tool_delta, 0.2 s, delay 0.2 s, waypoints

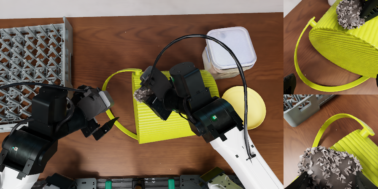R 18 607 204, -62 69 37, 56 6 82, 44. L -101 595 166, 60 63 49, 56 10 -82, 91. Camera 885, 0 95 32, 100 0 0

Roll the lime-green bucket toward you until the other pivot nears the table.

R504501497499502499493 L500500500500500500500
